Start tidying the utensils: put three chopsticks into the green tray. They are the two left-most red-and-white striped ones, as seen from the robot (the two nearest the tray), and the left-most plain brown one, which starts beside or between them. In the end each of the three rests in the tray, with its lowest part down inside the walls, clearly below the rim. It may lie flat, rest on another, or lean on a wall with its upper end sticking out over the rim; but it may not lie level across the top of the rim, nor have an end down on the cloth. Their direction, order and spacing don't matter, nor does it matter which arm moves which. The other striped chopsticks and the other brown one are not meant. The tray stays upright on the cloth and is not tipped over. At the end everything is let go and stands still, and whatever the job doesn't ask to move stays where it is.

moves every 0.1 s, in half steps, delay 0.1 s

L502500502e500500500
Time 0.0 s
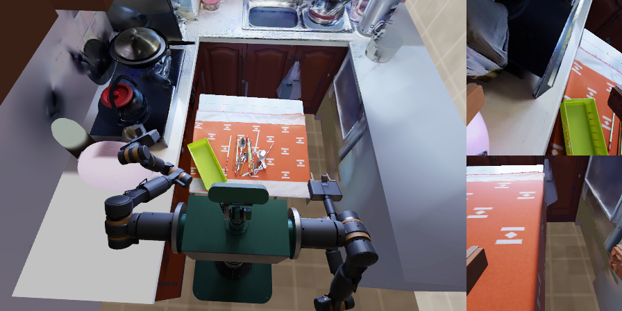C561 R611795382503534594600502496072e607791239 L402744409500566575590467529072e426767374

R506508498 L507496512498500502500e504498500
R506508496 L515494521496502504500e508496500
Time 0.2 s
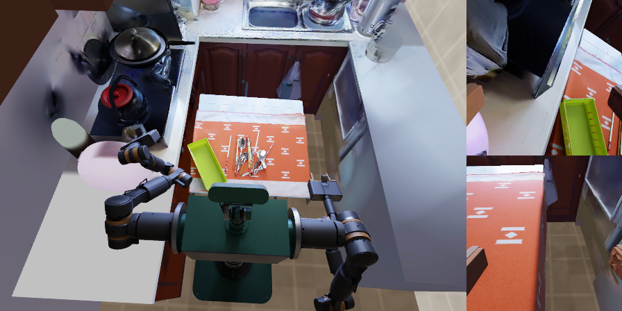C561 R611795382503534594600502496072e607791239 L402743409500566575590467529072e426767374

R502506498 L524492531494504506500e510494499
R502506498 L534492538492506508500e514494499
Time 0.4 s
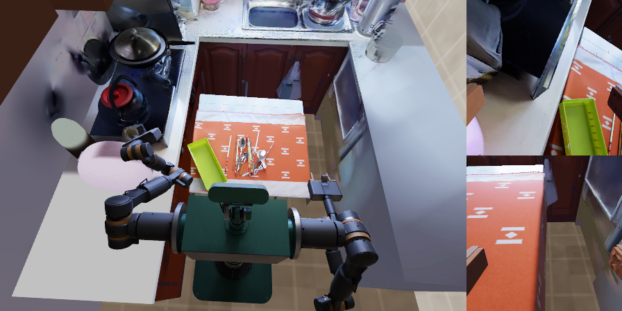C561 R611795382503534594600502496072e607791239 L404743412500568573591469529072e427767373

R502504498 L545494546491508511500e518492499
R502504498 L555496553489508511500e520492499
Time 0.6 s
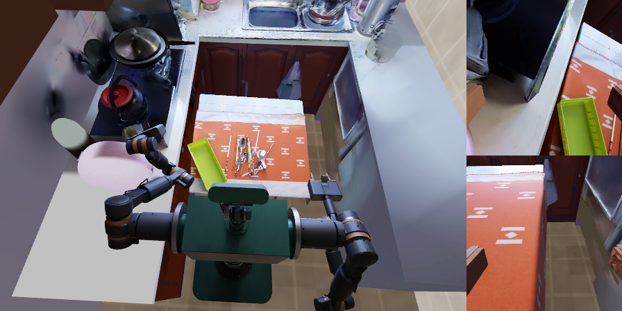C561 R611795382503534594600502496072e607791239 L409742416499570571593474527072e429766373

L567502558487510511500e522490497
L577510560487512511500e524490497
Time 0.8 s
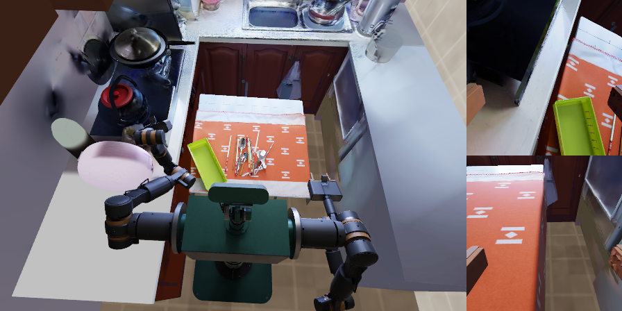C561 R611795382503534594600502496072e607791239 L416742422499574568595479525072e431765373

L585518559485514511500e526490497
L595528559483516511500e528486496
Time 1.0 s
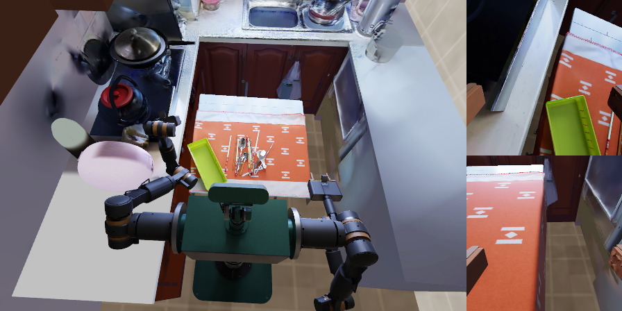C561 R611795382503534594600502496072e607791239 L425744429499577564597484521072e434764372

L603536556482516509500e528486494
L609548548480516507500e530486494
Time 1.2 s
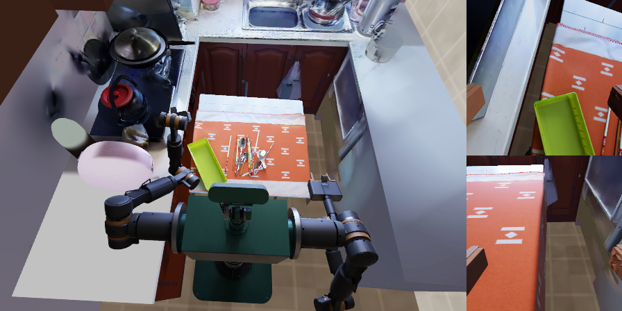C561 R611795382503534594600502496072e607791239 L436747435500581558598489515072e437763372

L612558540478516507500e530486492
L614568530478516507500e530486492
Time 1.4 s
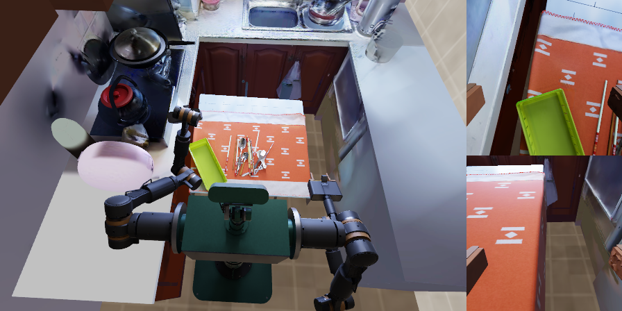C561 R611795382503534594600502496072e607791239 L445751439501585553599492511072e439762371

L613576518478516505500e528486492
L608582504476514505500e528486492
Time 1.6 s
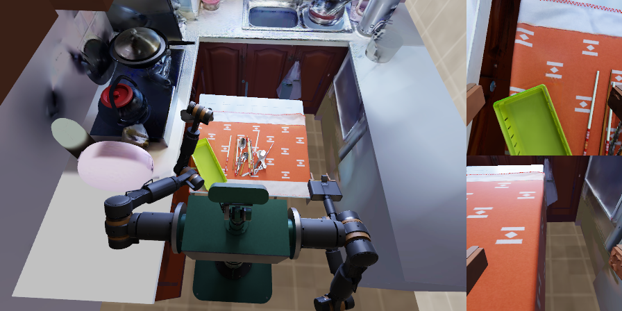C561 R611795382503534594600502496072e607791239 L462761443502590544600496504072e443760370

L602588494476512505500e528486492
L595588485478512503500e526486491
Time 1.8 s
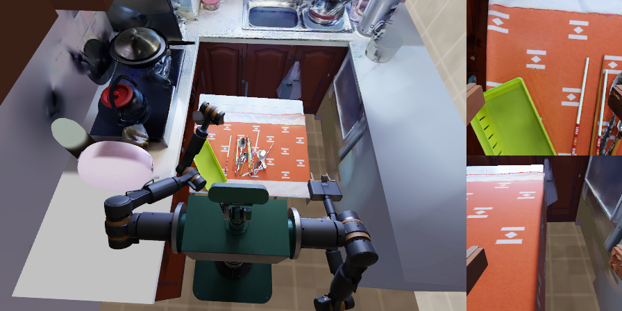C561 R611795382503534594600502496072e607791239 L474770443502593535600498499072e446758369

L587586475478510503500e524486491
L576584468476506503500e524484493
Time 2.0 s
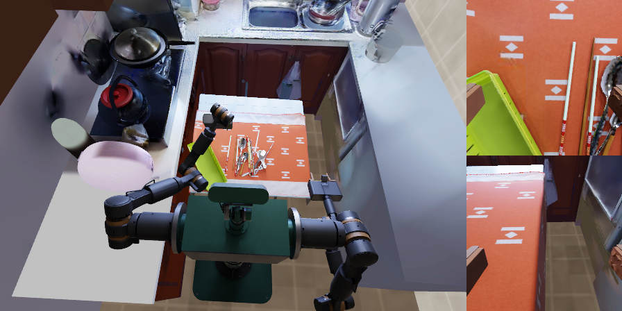C561 R611795382503534594600502496072e607791239 L482778442503596530600499496072e449757368

L564580464478504503500e522486493
L554570463482504503500e518490493
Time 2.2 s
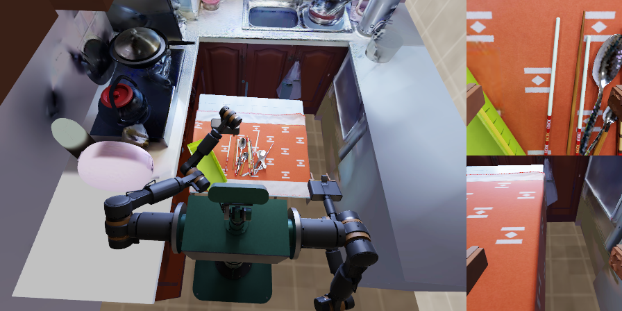C561 R611795382503534594600502496072e607791239 L492789437502598519600500493072e452755367

L544564462484504503500e516490493
L534554466486502501500e514492493
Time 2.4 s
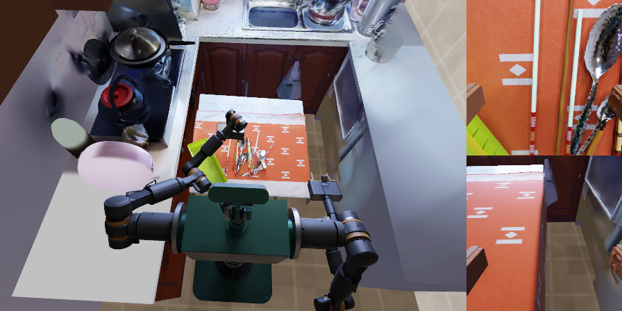C561 R611795382503534594600502496072e607791239 L498797433501599512600500491072e454754367

L524542471488500501500e510492495
L517530479490500503500e508492498
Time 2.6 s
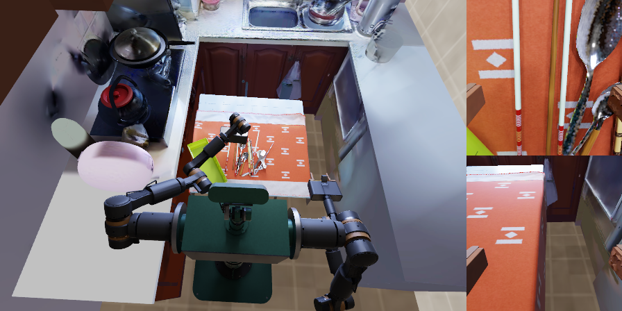C561 R611795382503534594600502496072e607791239 L501802429500600507600500491072e455753366

L509518489e504494500
L504504498e500500500
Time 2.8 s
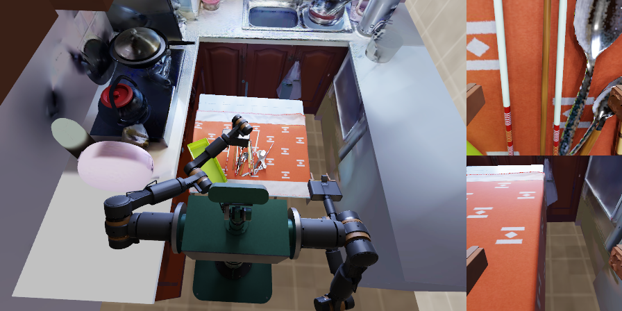C561 R611795382503534594600502496072e607791239 L503805427499600504600502490072e456752366

hold
hold
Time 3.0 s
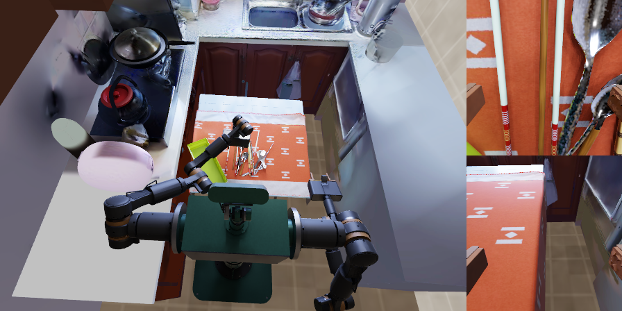C561 R611795382503534594600502496072e607791239 L503805426499600504600502490072e456752366

hold
hold
L500506502500500498460
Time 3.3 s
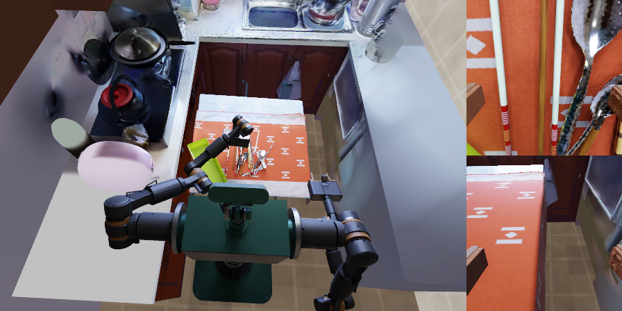C561 R611795382503534594600502496072e607791239 L503805427499600504600502490072e456752366

L500510502500500500460
L500512500500500500466
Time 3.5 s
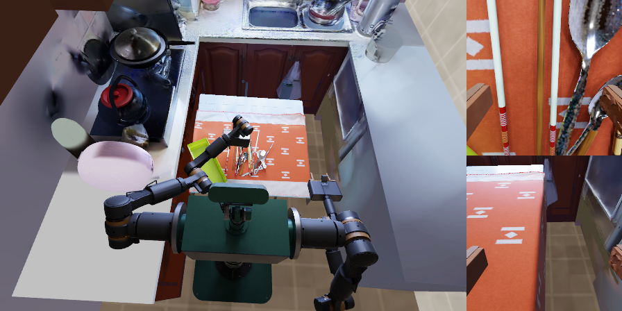C561 R611795382503534594600502496072e607791239 L504805427500600504600501490057e456752366

L500510500500500500477
L500510500500500500489
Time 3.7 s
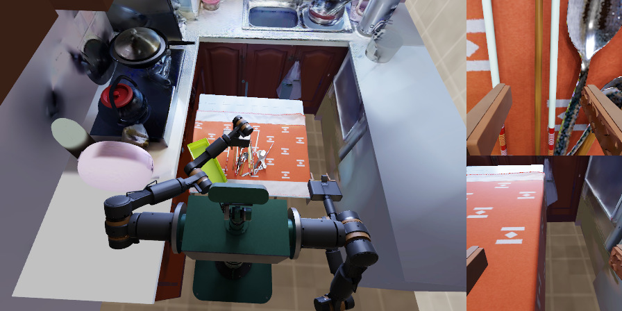C561 R611795382503534594600502496072e607791239 L504807427500600504600500490036e456753366

L500508502
L500506500
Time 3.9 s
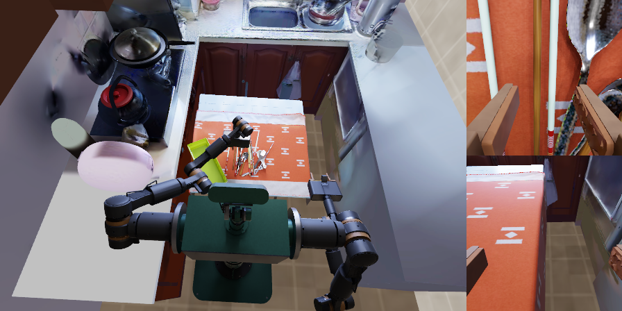C561 R611795382503534594600502496072e607791239 L504807427500600504600500490031e456753365

L500506500
L500506500
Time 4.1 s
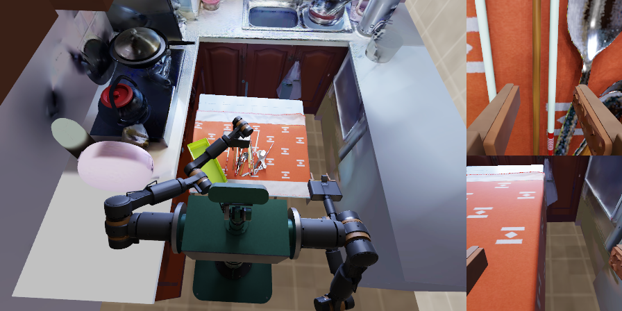C561 R611795382503534594600502496072e607791239 L504808427500600504600500490030e456753365

L500504500
L500504500
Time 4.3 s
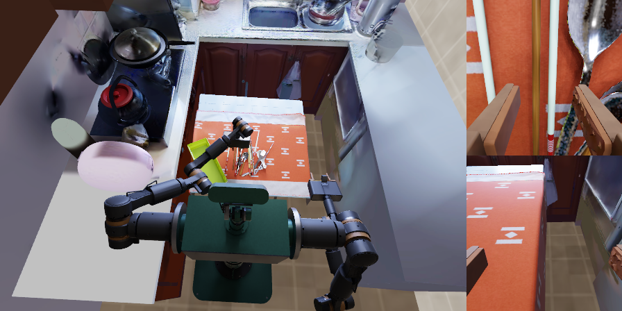C561 R611795382503534594600502496072e607791239 L504808426500600504600500490030e456754365

L500504500
L500506500
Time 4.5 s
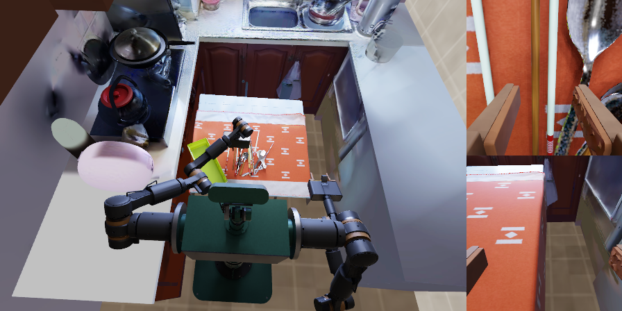C561 R611795382503534594600502496072e607791239 L504809426500600504600500490030e456754365

L500506502
L500506502
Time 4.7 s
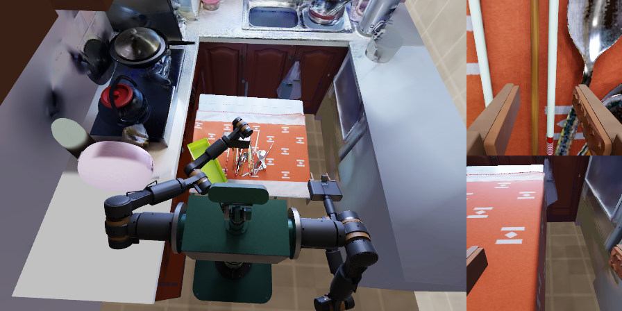C561 R611795382503534594600502496072e607791239 L504809426500600504600500490030e456754365

L500504500
L500504500
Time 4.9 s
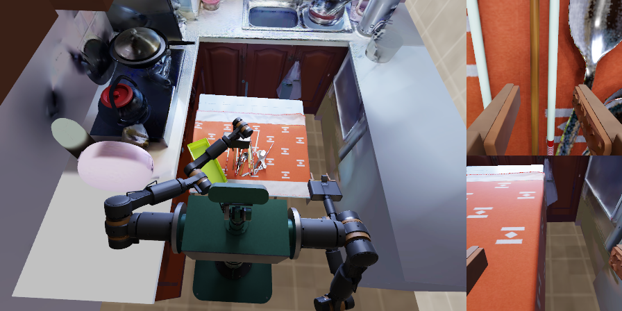C561 R611795382503534594600502496072e607791239 L504810427500600504600500490030e455754365

L500506500
L500506500
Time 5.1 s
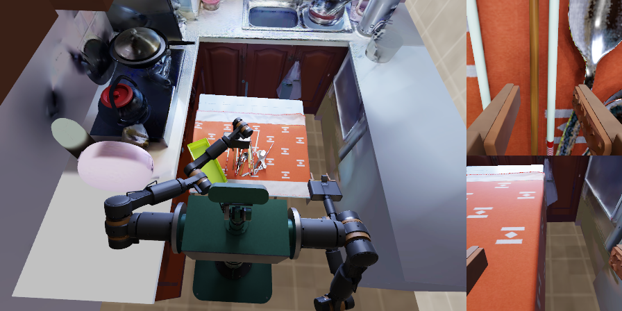C561 R611795382503534594600502496072e607791239 L504810427500600504600500490030e455754365

L500504500
hold
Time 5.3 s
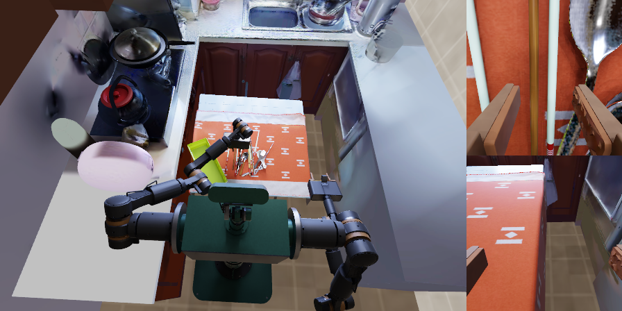C561 R611795382503534594600502496072e607791239 L504811427500600504600500490030e455754365

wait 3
L494504500
L490508499
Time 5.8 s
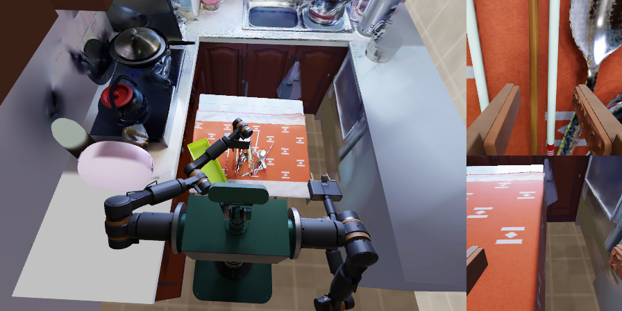C561 R611795382503534594600502496072e607791239 L504811427500600504600500490030e455754365

L494516498
L500518500
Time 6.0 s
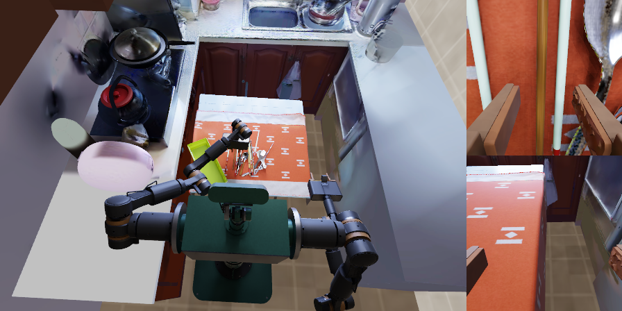C561 R611795382503534594600502496072e607791239 L503812426500600504600500490030e455756365

L500516500
L500514498
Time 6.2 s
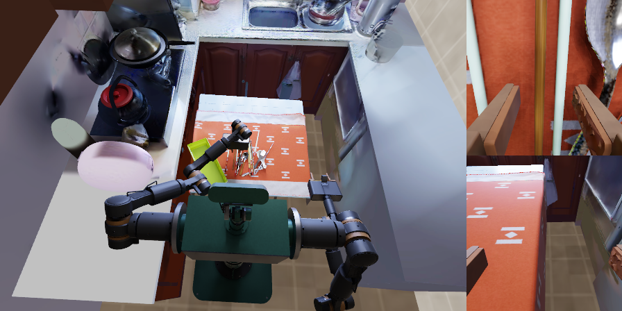C561 R611795382503534594600502496072e607791239 L503814427501600504600500490030e455756365

L500510500
L500506500
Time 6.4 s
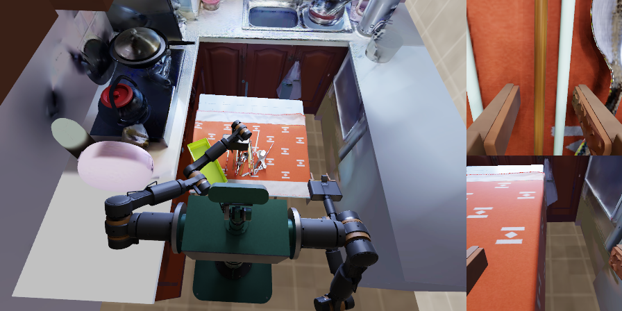C561 R611795382503534594600502496072e607791239 L503815426501600504600500490030e454757364

L500504500500500500471
L500502500500500500471
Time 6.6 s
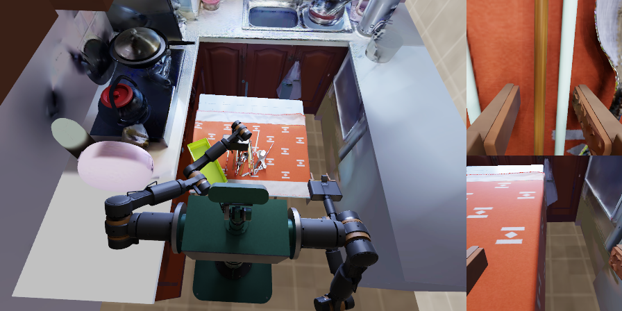C561 R611795382503534594600502496072e607791239 L503816427500600504600500490025e454757364

L500500500500500500481
L500500500500500500492
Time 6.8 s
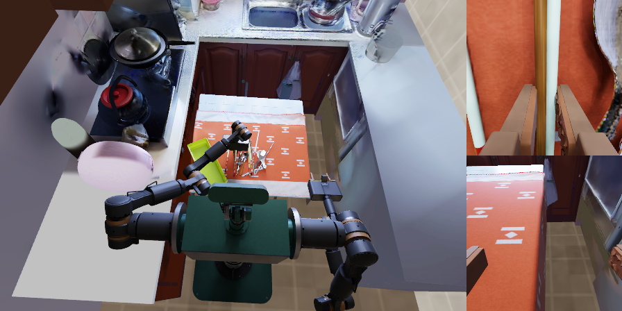C561 R611795382503534594600502496072e607791239 L503816427501600504600500490009e454757364

L500500500500500500492
L500500500500500500492
